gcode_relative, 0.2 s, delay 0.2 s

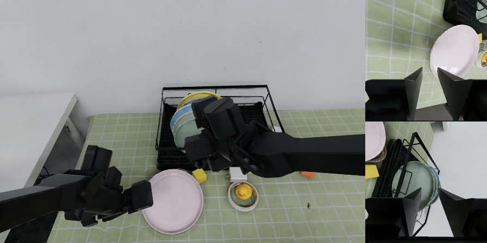R 410 1 205, 79 31 -53, 48 22 85, 35. L 257 207 72, 20 -31 -93, 10 -94 33, 30. Camera 27 56 663, 67 -1 -74, -6 -100 -4

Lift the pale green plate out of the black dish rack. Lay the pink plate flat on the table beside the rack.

T1 G91 G1 X15.4 Y5.1 Z-1.5 A0.0 B-0.2 C-0.1 S35.5
T2 G91 G1 X7.6 Y-6.6 Z-17.8 A-0.7 B-0.4 C0.0 S30.6
